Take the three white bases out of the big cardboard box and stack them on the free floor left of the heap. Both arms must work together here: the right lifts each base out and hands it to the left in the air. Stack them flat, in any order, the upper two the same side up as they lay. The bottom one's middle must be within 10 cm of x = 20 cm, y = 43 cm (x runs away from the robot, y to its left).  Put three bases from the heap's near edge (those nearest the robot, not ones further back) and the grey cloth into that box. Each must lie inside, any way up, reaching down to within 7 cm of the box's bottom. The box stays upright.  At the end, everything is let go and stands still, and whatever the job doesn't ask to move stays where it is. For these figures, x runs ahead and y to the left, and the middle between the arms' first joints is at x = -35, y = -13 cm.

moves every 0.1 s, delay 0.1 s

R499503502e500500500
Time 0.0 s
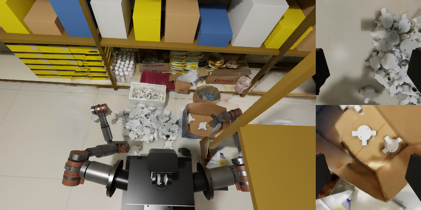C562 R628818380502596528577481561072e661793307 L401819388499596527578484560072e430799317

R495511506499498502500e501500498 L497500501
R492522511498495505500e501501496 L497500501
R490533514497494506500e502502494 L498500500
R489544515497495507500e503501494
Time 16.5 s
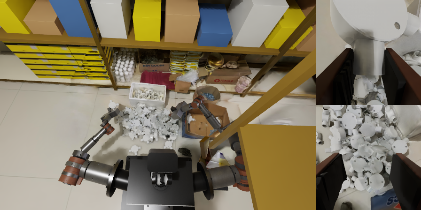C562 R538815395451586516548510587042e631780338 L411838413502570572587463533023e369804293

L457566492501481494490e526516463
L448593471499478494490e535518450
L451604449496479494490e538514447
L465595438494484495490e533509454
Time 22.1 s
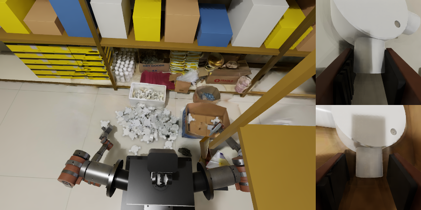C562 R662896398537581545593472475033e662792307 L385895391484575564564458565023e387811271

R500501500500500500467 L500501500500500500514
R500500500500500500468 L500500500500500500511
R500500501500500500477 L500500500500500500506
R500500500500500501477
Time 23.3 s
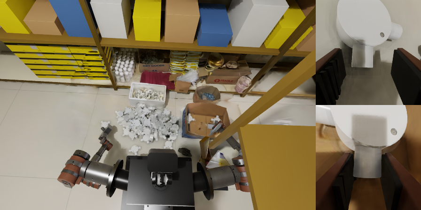C562 R661890399536581546593472475024e665790307 L385890388484575564563458565042e385811267

R500489500 L498489494
R500489500 L498488494
R501494500 L499493496
hold
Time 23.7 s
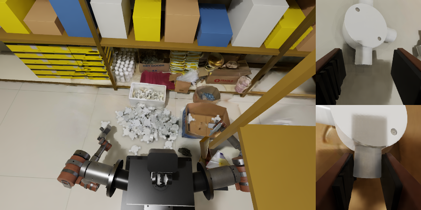C562 R661887399536581546593472475024e667789307 L384885386484575565563457565042e382810265

hold
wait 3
R493495502499498499490e500499502
R476482506498493498490e499497506
R457466508497486496490e500493510
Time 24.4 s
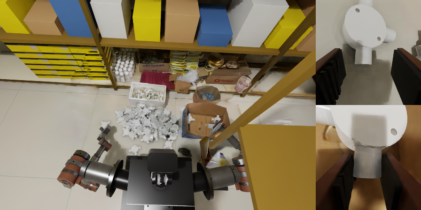C562 R658884398536581545593470480024e667788308 L384885386484575564563458565042e382810264

R442452506496481494490e501490515
R436443500496478492490e500488517
R437438493496476491490e500487517
R445440485496476491490e501486516
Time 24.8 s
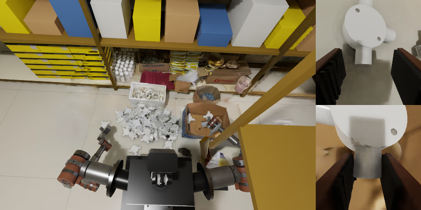C562 R632861399530581550590459512024e667784313 L384885386484575564563458565042e382810264

R456447481497479492490e501487514
R469459482498484493490e500490512
R482475488499490495490e500494508
R493490496500496498490e500497503
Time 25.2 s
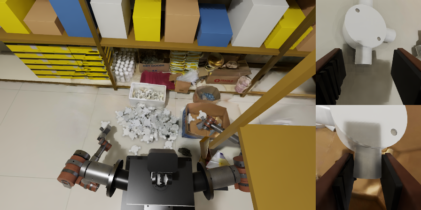C562 R618844392526580554580451535023e668780318 L384885386484575564563458565042e382810264

R499498500
hold
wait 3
R479497507501493500490e492500506
R428488522505476500490e472501521
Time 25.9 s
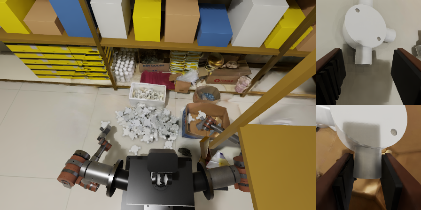C562 R616843393524580555578450538023e664779322 L384885386484575564563458565042e382810264

R372471534511459499490e451498537
R344454531517451497490e438490545
R354447517520454495490e441483541
R403459505515469495490e459485527
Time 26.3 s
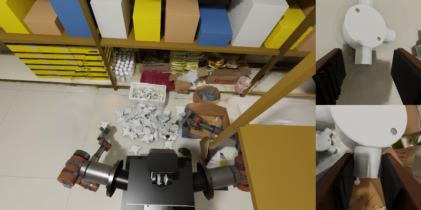C562 R557827406484565574539435566023e648777334 L384885386484575564563458565042e382810264

R461481501506488498490e483492511
R493496501
hold
hold
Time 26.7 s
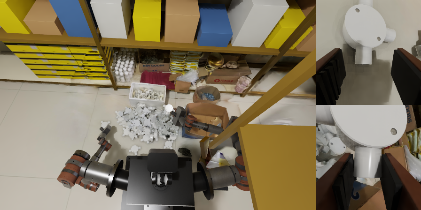C562 R547822406477562575530431566023e640774339 L384885386484575564563458565042e381810267

hold
L517471532508507503500e496501512
L557402590526523509500e488500538
L546419571521519507500e490500531
L558402563523521508500e489497536
L564395556525522509500e488496537
